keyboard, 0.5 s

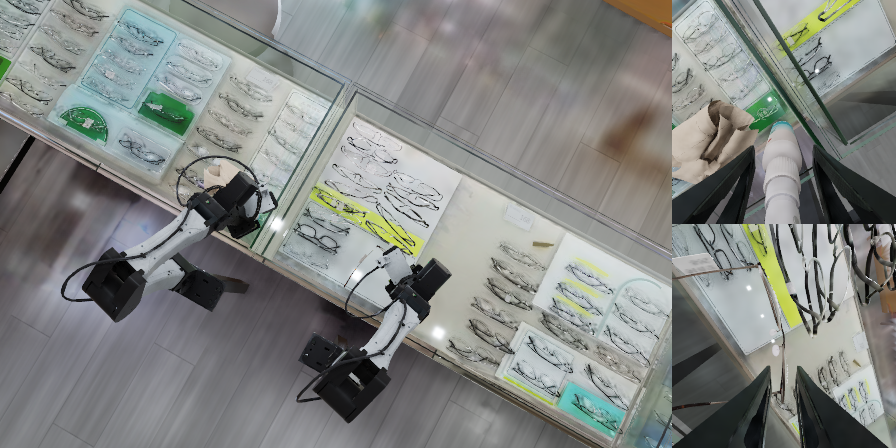R 177 1485 65, 4 94 33, 81 -23 54, 27. L -220 1464 217, 22 97 10, 44 -1 -90, 60. Camera 1522, 0 99 13, 100 0 0

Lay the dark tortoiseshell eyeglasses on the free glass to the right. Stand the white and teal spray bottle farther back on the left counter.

R> f1 x1 L> d1 x1
